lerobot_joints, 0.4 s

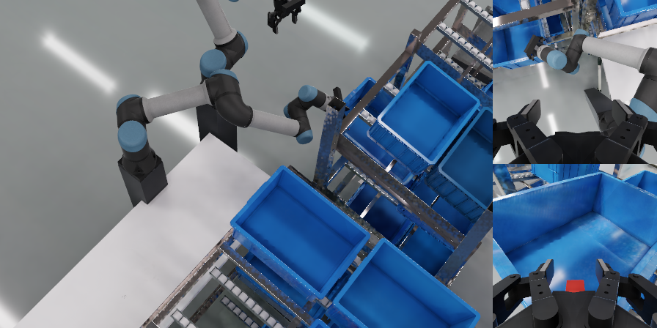R joints -129 -11 46 -172 -94 4, 535 588 170, 52 52 -67, 71 -71 0, 52. L joints -176 -117 87 -70 -93 18, 274 392 749, 17 -4 -98, -24 -97 0, 85. Camera 1235 -990 2572, -32 38 -87, 77 64 0
{"right_j1.pos": -129.3, "right_j2.pos": -11.4, "right_j3.pos": 46.1, "right_j4.pos": -172.4, "right_j5.pos": -94.3, "right_j6.pos": 3.9, "right_grip.pos": 61, "left_j1.pos": -175.5, "left_j2.pos": -117.2, "left_j3.pos": 87.3, "left_j4.pos": -69.6, "left_j5.pos": -93.3, "left_j6.pos": 18.4, "left_grip.pos": 100}

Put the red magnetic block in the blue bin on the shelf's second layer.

{"right_j1.pos": -129.1, "right_j2.pos": -13.4, "right_j3.pos": 49.0, "right_j4.pos": -173.3, "right_j5.pos": -94.4, "right_j6.pos": 4.2, "right_grip.pos": 100, "left_j1.pos": -175.5, "left_j2.pos": -117.2, "left_j3.pos": 87.3, "left_j4.pos": -69.6, "left_j5.pos": -93.3, "left_j6.pos": 18.4, "left_grip.pos": 100}
